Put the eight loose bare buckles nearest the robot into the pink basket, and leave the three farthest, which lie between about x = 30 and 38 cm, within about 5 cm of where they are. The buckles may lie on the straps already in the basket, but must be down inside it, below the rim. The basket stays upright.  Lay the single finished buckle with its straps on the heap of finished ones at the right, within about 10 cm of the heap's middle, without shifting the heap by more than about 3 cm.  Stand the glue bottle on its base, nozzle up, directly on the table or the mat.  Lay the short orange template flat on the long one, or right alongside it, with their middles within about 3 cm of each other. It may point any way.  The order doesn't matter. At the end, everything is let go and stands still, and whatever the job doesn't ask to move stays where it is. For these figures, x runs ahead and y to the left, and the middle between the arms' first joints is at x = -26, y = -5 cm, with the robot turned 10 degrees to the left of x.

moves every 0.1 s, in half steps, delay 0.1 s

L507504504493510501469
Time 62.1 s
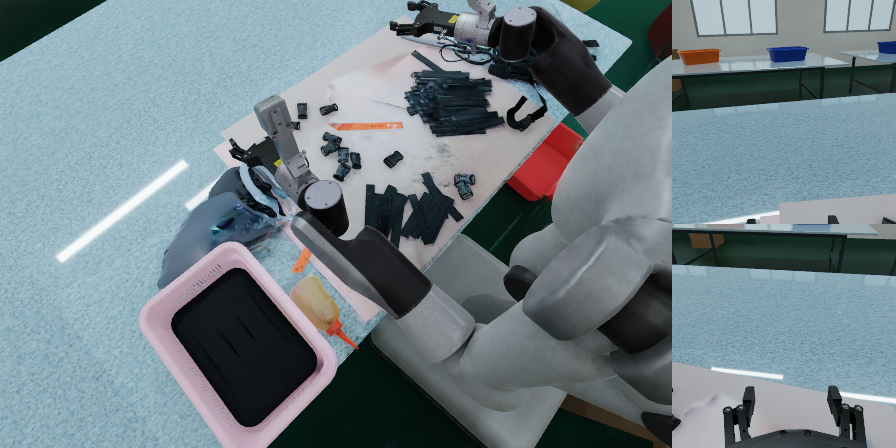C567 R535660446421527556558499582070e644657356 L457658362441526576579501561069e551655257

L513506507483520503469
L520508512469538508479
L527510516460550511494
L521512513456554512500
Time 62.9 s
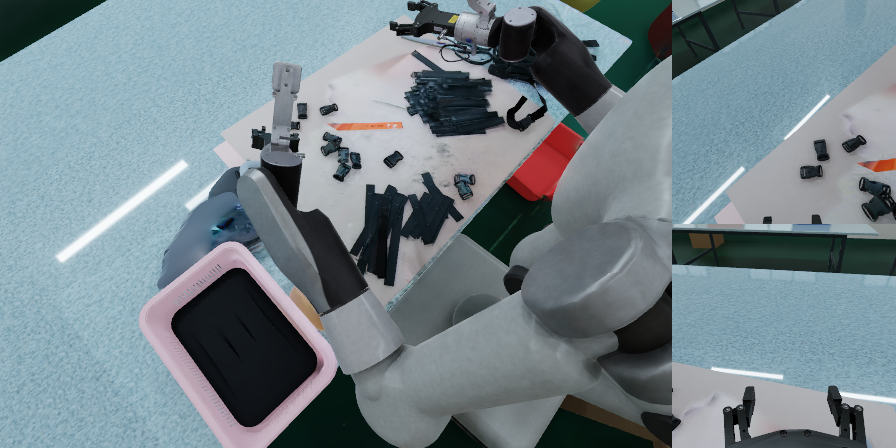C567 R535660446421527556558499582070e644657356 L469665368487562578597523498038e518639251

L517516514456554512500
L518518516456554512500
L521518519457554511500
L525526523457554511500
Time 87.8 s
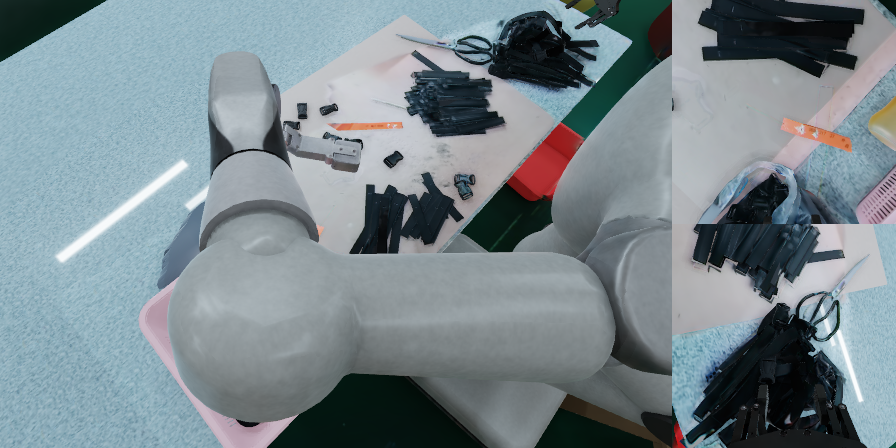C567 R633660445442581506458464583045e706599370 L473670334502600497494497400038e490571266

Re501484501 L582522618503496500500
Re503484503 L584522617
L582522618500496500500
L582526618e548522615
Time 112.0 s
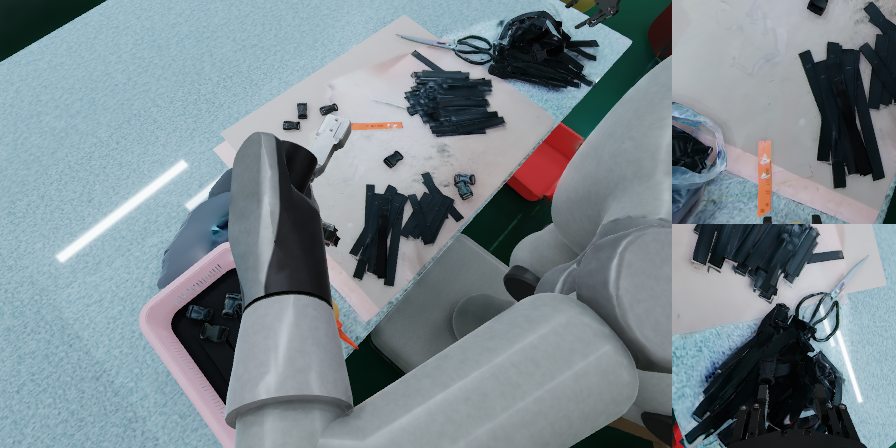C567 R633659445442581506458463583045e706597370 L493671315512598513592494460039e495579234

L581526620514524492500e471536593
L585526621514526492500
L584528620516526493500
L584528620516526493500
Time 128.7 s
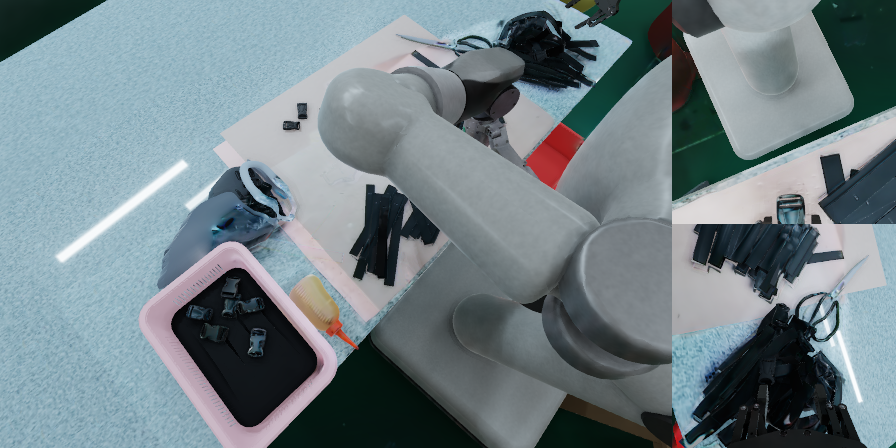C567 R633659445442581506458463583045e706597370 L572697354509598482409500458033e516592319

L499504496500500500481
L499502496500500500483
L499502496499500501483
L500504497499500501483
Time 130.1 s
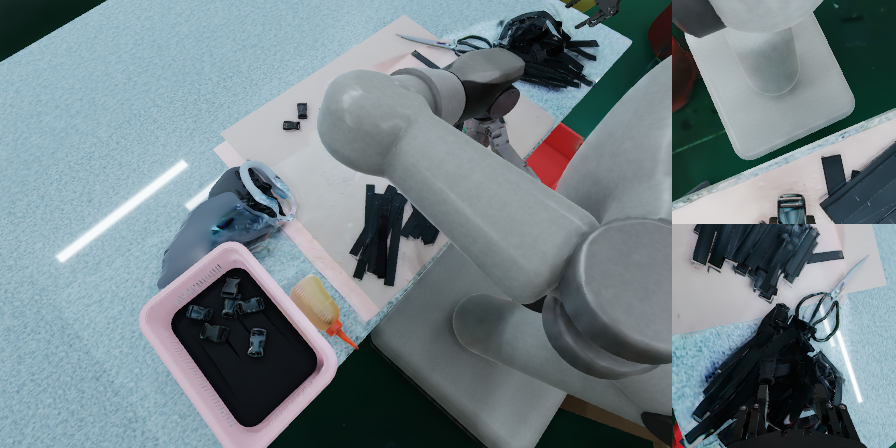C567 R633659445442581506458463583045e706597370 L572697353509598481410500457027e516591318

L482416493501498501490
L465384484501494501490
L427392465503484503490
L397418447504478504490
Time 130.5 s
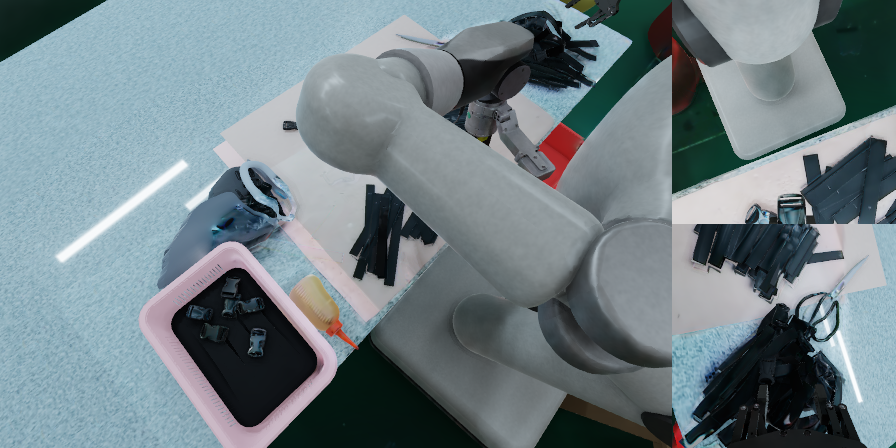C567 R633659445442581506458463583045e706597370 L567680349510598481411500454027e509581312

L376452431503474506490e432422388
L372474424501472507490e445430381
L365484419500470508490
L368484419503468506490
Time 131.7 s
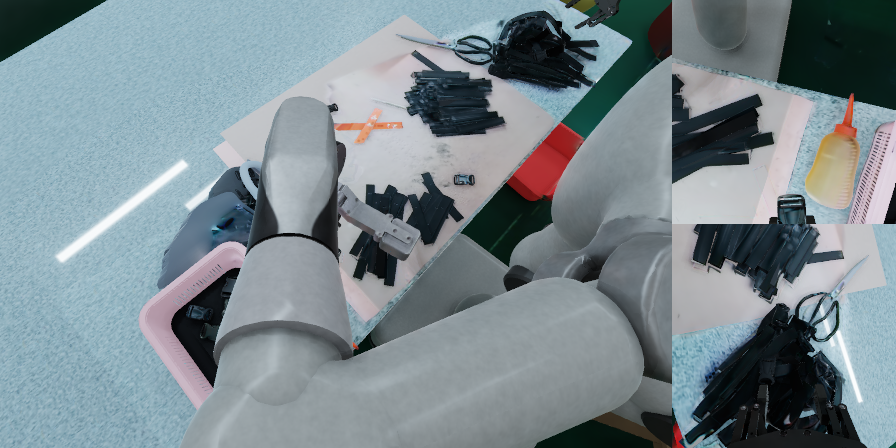C567 R633659445442581506458463583045e706597370 L492666303506599490453494412027e495568239

L375494421504468504490
L374498419503468506490
L393532434501472504490
L413568445501476504490
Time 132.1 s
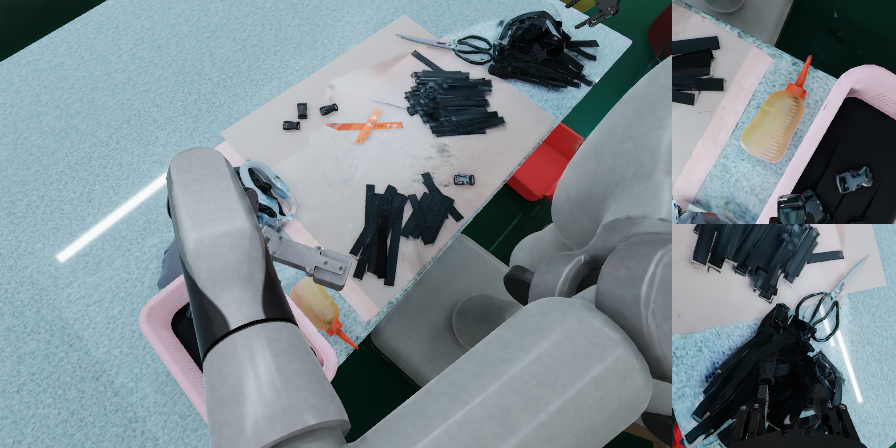C567 R633659445442581506458463583045e706597370 L466665288504600494474495404027e499574228

L457574461499486501490e491526511
L488562479497494500490e493526510
L501534496499498499514
L503512497499500499514
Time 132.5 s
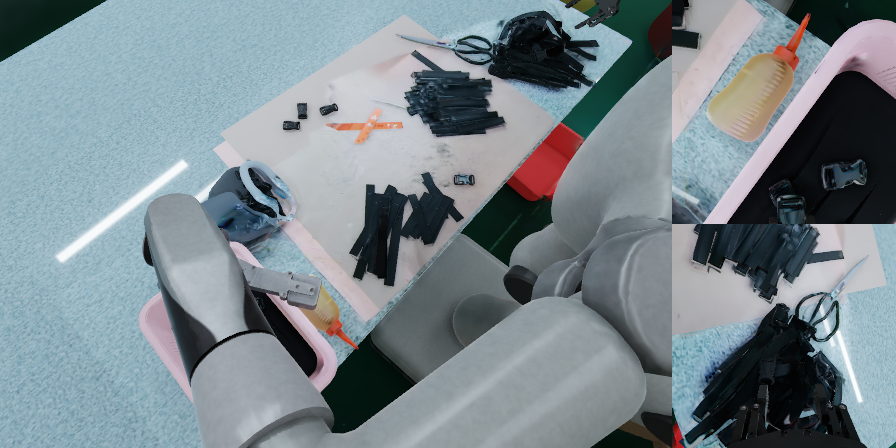C567 R633659445442581506458463583045e706597370 L458677282503600494483495402028e498578229

L501500501500500500512
hold
hold
hold
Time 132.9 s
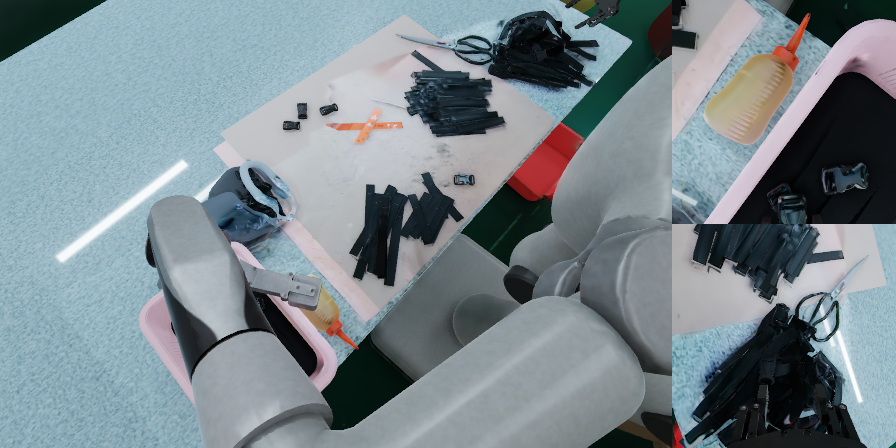C567 R633659445442581506458463583045e706597370 L458678282504600494483495402040e497578229

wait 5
L501480501
L503460503
L531436529501498499500
L563422550
L591452576503498497500
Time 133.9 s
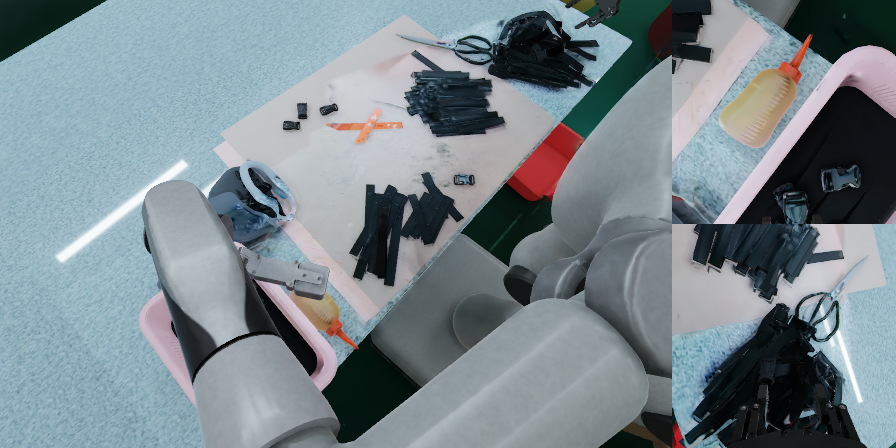C567 R633659445442581506458463583045e706597370 L463669284505600493485494401040e498577228

L607490586503496497500
L618512586501498496500
L621518586500498494500
L622520585500498494500
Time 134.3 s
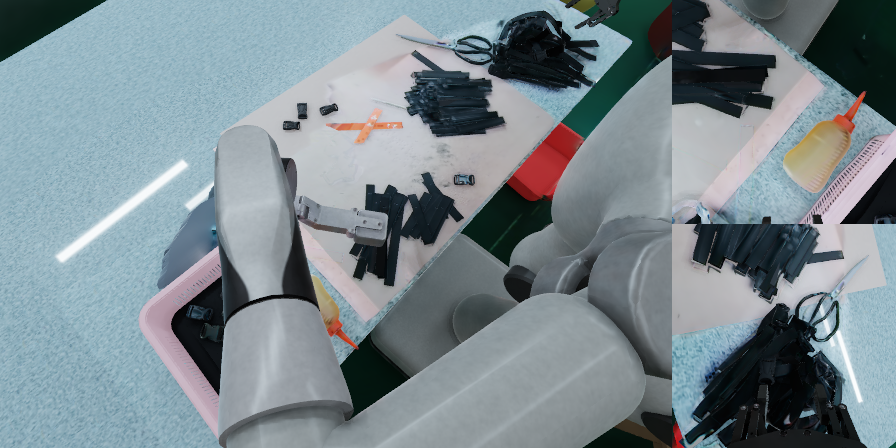C567 R633659445442581506458463583045e706597370 L485667302508600496490496401040e496575233

L622520585500498494500
L622520585500498494500
L622518585500498494500
L622520585500500494500e487494621
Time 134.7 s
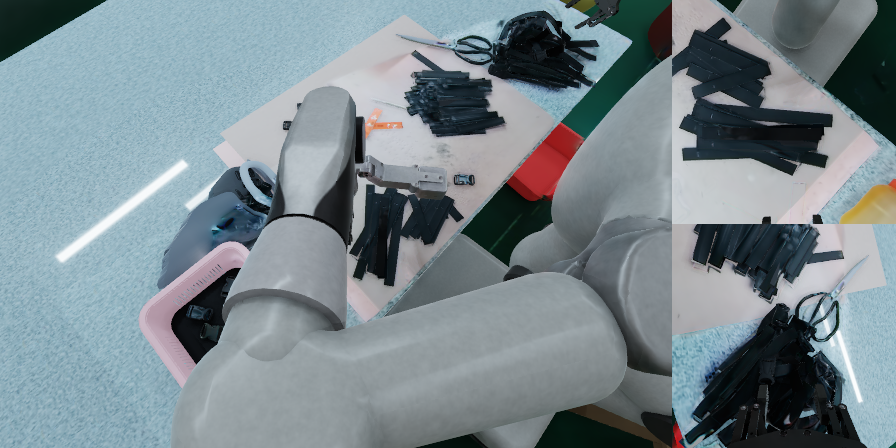C567 R633659445442581506458463583045e706597370 L509670319512599497494497400040e491573250

L624520586500500494500e496502627
L621520583500498497500
L622520585501498496500
L624522586501498493500
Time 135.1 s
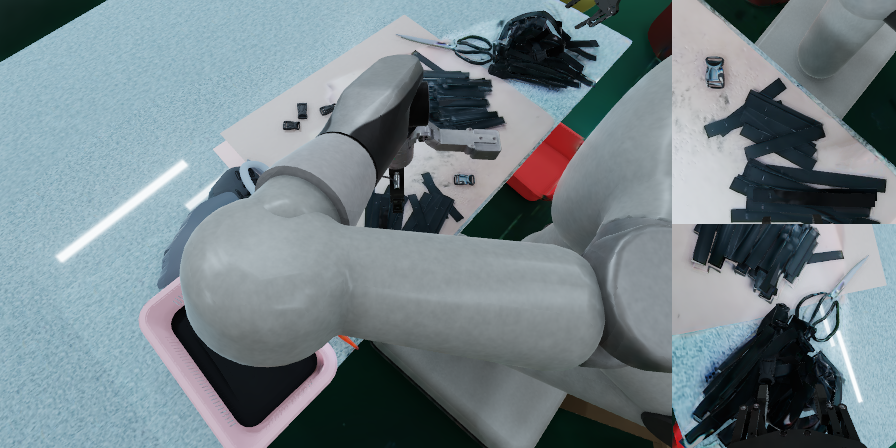C567 R633659445442581506458463583045e706597370 L533674337515599498498498400040e491575275

L624524586501496493500
L618536581500496494500
L614546576500498494500
L580544550
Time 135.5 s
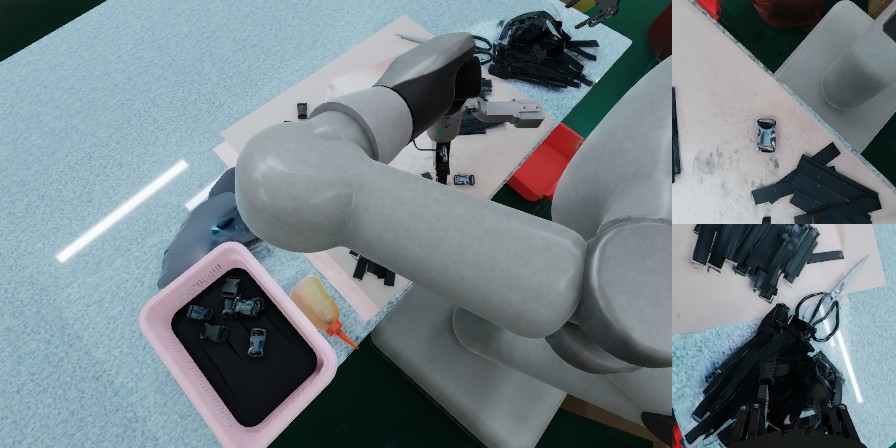C567 R633659445442581506458463583045e706597370 L556679354519598499502499400040e497583297

L551538529501498496500
L520522514e511530511
L508510503
hold
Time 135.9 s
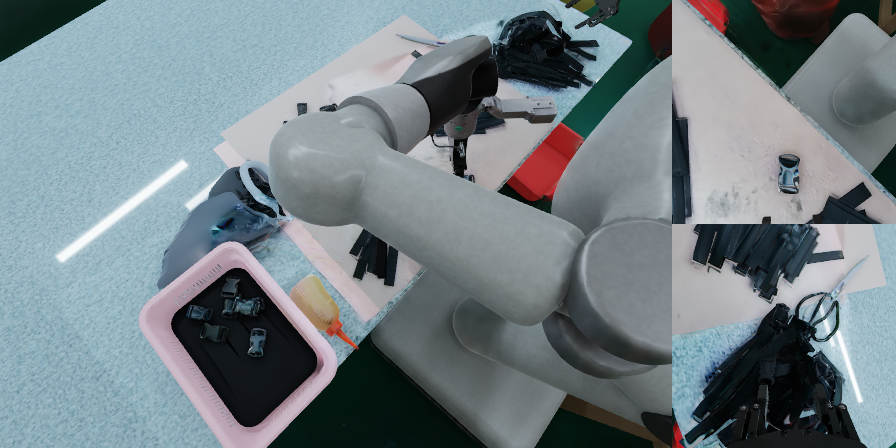C567 R633659445442581506458463583045e706597370 L565685359521598500503500400040e503591305

hold
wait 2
L511510503500502503500
L525520503500504503500
L545546498500506500500
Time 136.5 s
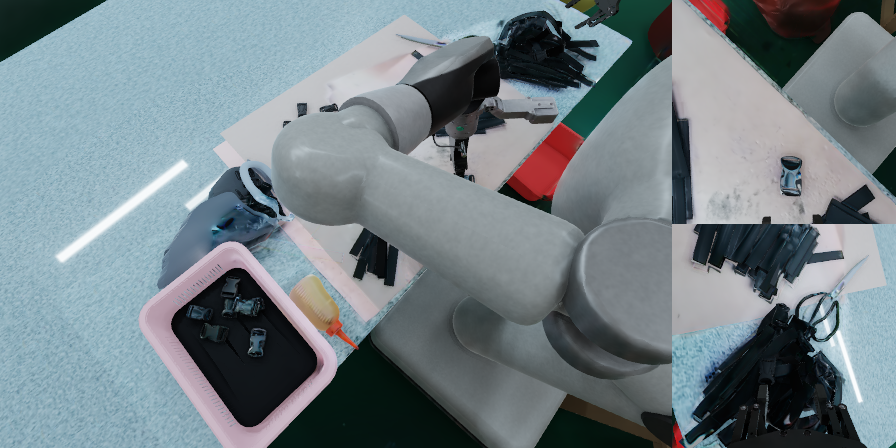C567 R633659445442581506458463583045e706597370 L566686360521598500502500400040e504592306

L552564496500506500500
L535558493
L516542496
L501522499499502501469e506524497
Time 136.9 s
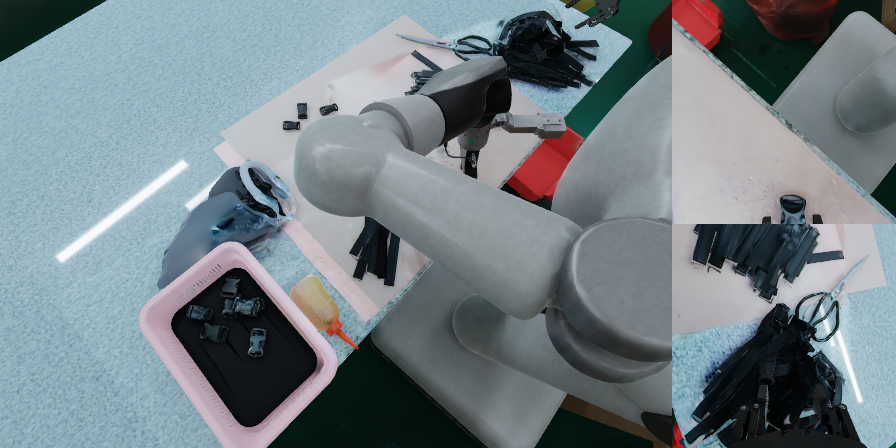C567 R633659445442581506458463583045e706597370 L574696360521598500500500400040e509599310

L503508497500502500469e501516496
L504500499500500497478
L501500499500500500485
L501500499500500500485
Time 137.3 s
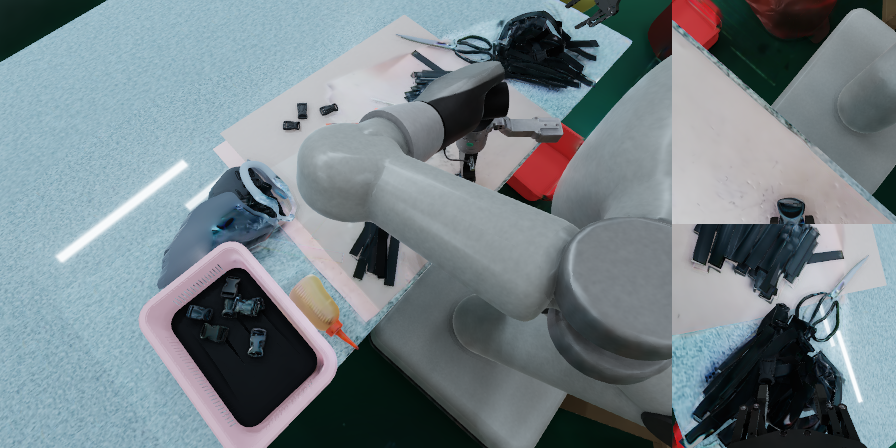C567 R633659445442581506458463583045e706597370 L574698360520598500499500400025e509602310

L501500499500500500485
hold
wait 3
L499480499
L499460499
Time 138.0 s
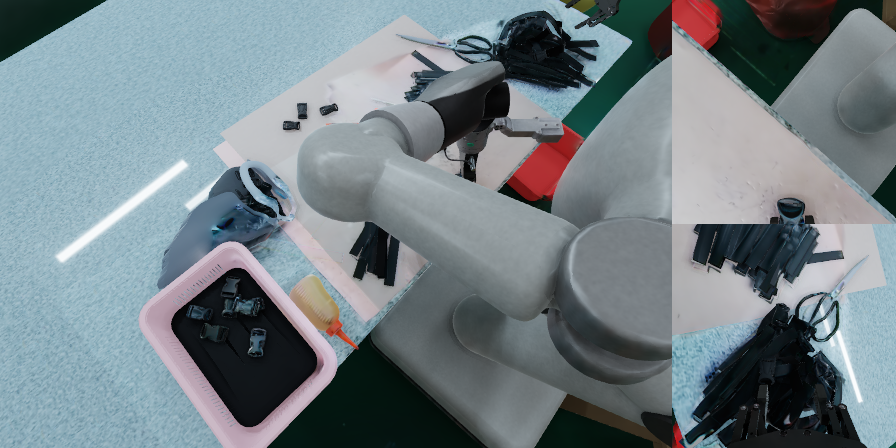C567 R633659445442581506458463583045e706597370 L574698360520598500499500400025e509600309

L484416496
L472382488500498503490
L432388471501496504490
L403410452501494504490e436434412
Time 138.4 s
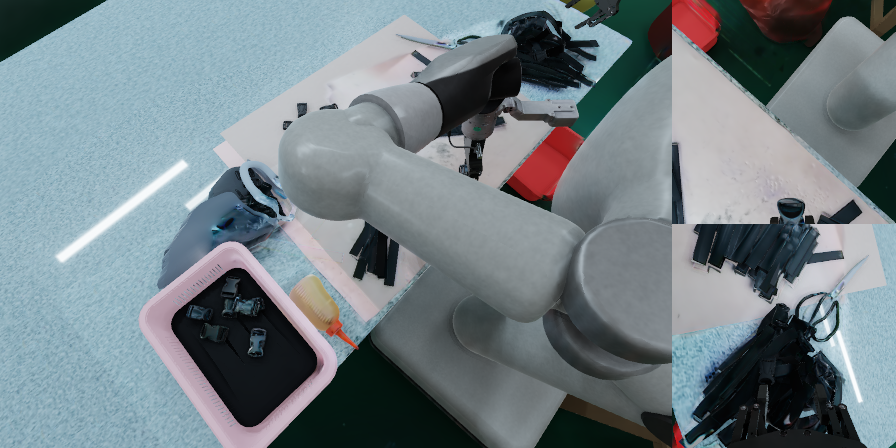C567 R633659445442581506458463583045e706597370 L570681356520598499499499400025e503591305

L378448435499492504490e438448388
L373472431500492506490
L368488422499492507490
L369488424499492504490
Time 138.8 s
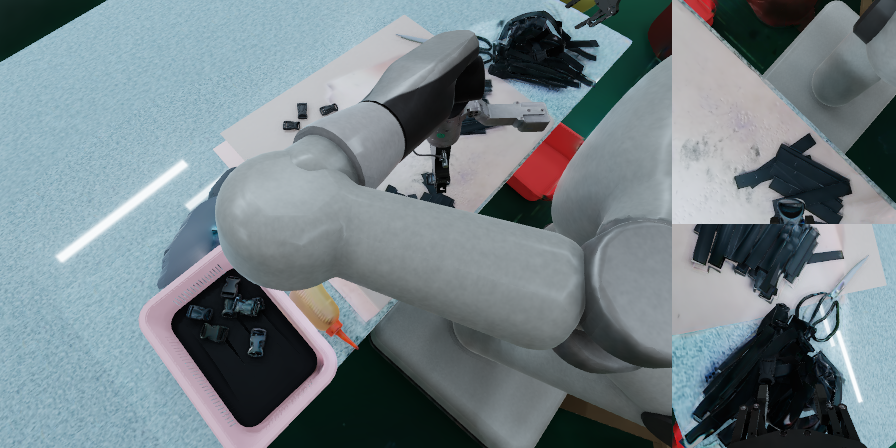C567 R633659445442581506458463583045e706597370 L548671343517598498503498400025e493581284

L369488424497490506490
L368488422499490507490
L369488421499490507490
L369488421497490506490e515474393
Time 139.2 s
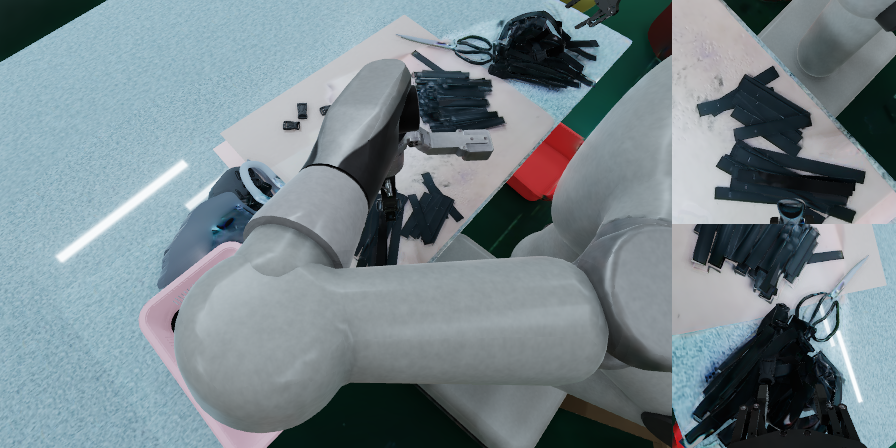C567 R633659445442581506458463583045e706597370 L519669325514599497508496400025e490575257

L369488424499490504490e521478404
L366486424499490507490
L367488421499488507490
L369488421499488504490
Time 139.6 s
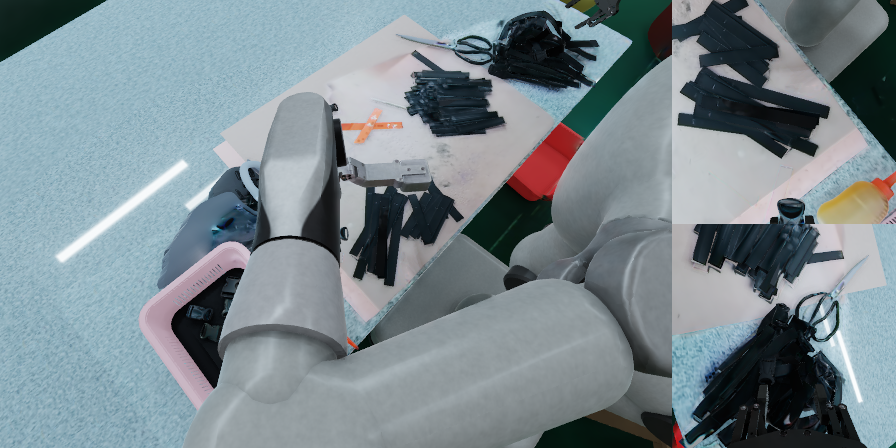C567 R633659445442581506458463583045e706597370 L496667311511599496513495401025e493573240

L369488421499490504490
L369488421499490507490
L371488419497490506490
L371488419497490506490
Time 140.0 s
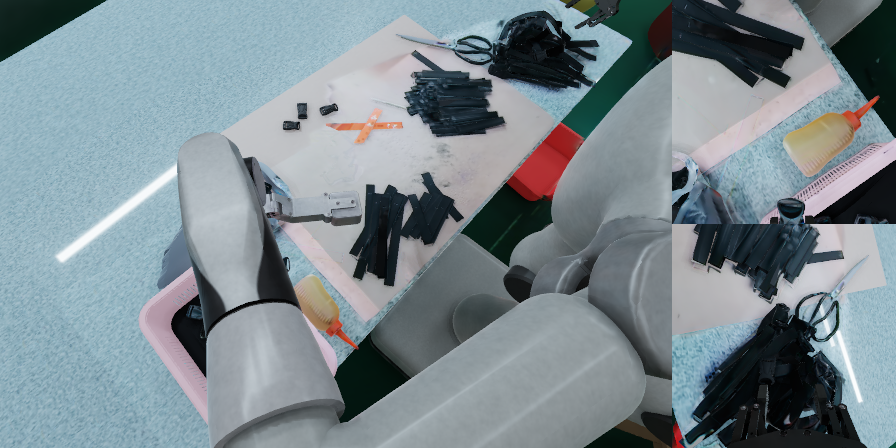C567 R633659445442581506458463583045e706597370 L470665295509600496518494402025e497575231

L371494419497490506490
L372498418497490506490
L395538432496492507490
L416574445494492506490
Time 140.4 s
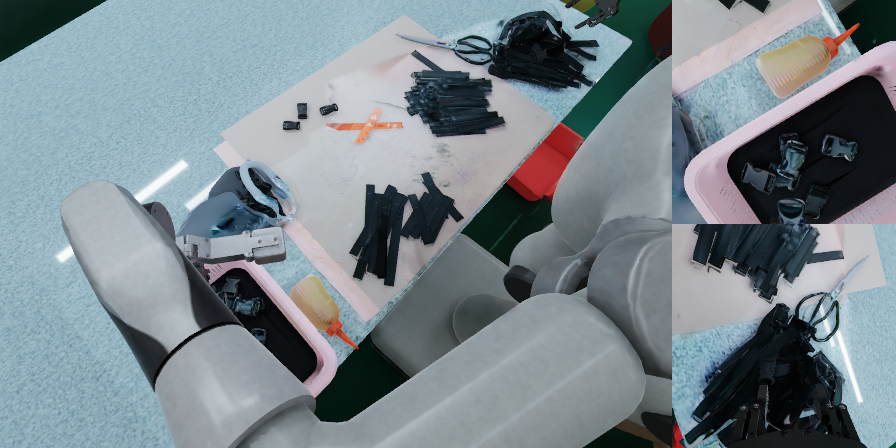C567 R633659445442581506458463583045e706597370 L445665280505600496524495403025e496576232

L459576464494496500490
L485560481
L497532494497500500514
L500512494497500500514
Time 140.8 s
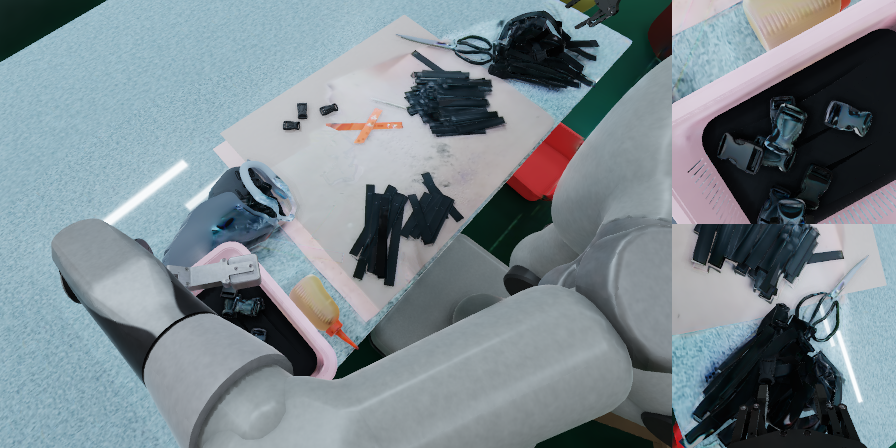C567 R633659445442581506458463583045e706597370 L437677274504600494527494404026e493578238

L497500497499500501511
hold
hold
hold
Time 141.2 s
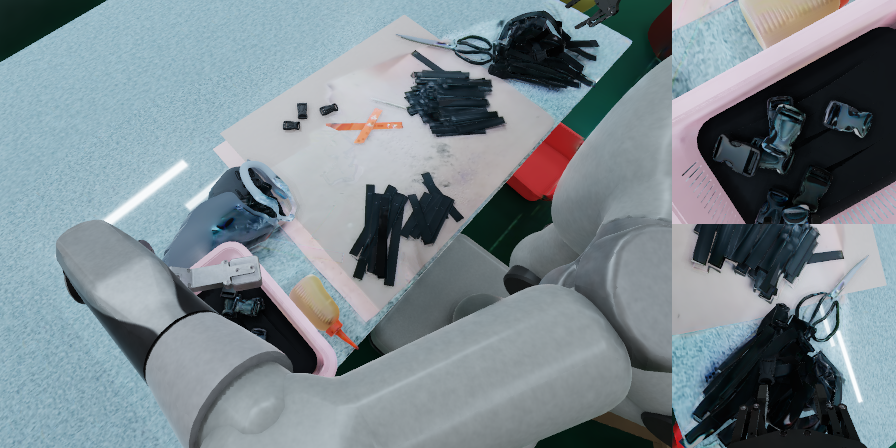C567 R633659445442581506458463583045e706597370 L437678274504600494527493404038e493579238

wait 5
L503482500
L504462501
L532440516496518507531
L562426532491536511531
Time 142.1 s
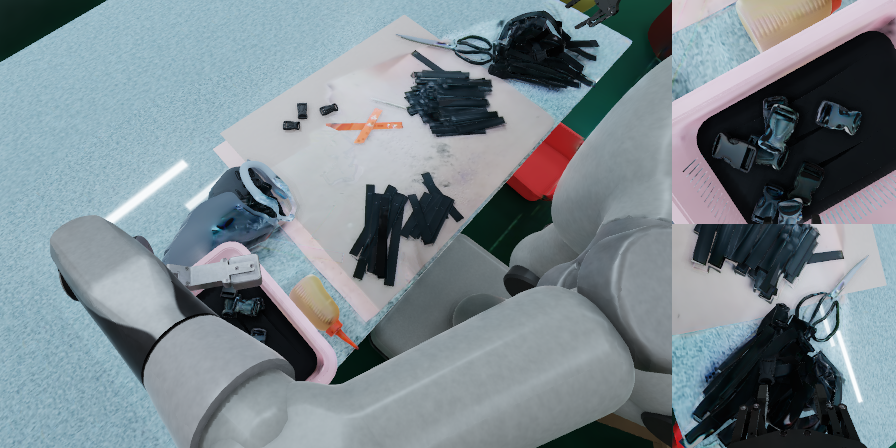C567 R633659445442581506458463583045e706597370 L438673273503600491524491403042e494577236

L596456549490552515521
L613494555486562520506
L628518554481568518500
L628522551481568518500
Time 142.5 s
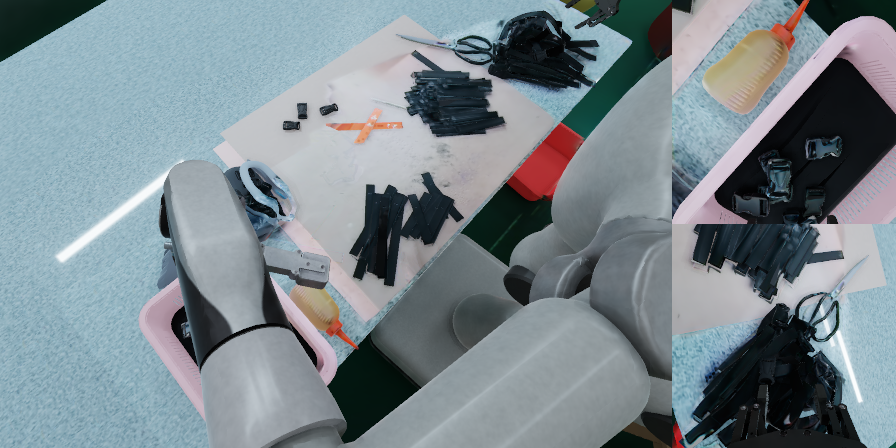C567 R633659445442581506458463583045e706597370 L457667282484597483489481403068e498575228

L627528549481566518500
L628532548479566518500
L617542542479564515500
L604552538480562514500
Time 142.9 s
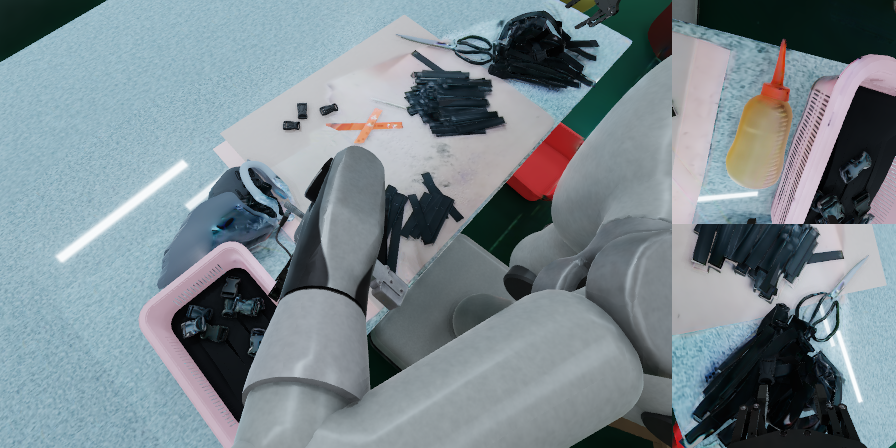C567 R633659445442581506458463583045e706597370 L480672292461590483451463421068e495575236

L566550519484542510500
L535542505489526506500
L513524499494510503500
L506510497
